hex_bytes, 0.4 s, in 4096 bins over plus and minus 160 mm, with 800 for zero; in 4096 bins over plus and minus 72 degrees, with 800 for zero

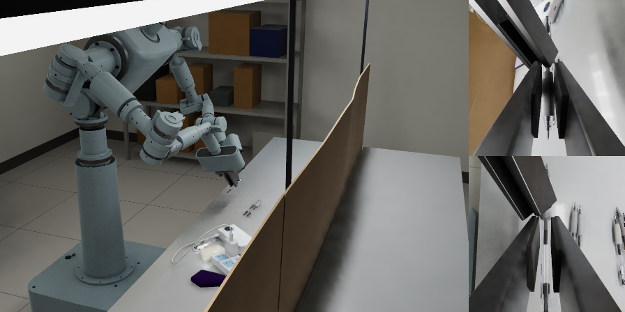R -3 768 1822, 35 84 41, 91 -21 -36, 10. L 0 771 1858, 23 42 -87, -56 79 23, 10. Camera 867, 0 34 94, 100 0 0

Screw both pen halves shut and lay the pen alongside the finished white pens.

800800800800800800F5D80A7EE7FE818810811BB7
